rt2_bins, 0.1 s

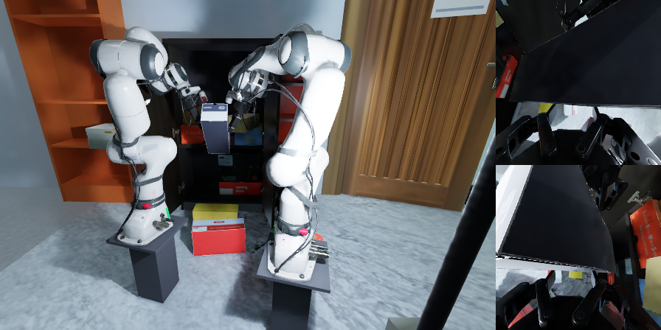R 414 87 698, 3 50 -87, 93 30 21, 74. L 375 227 699, -11 -49 -87, -90 -32 29, 74. Camera -730 -333 921, 91 26 -33, 27 -96 1

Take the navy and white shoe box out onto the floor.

0 124 126 119 125 133 128 44 123 126 119 126 133 128 44
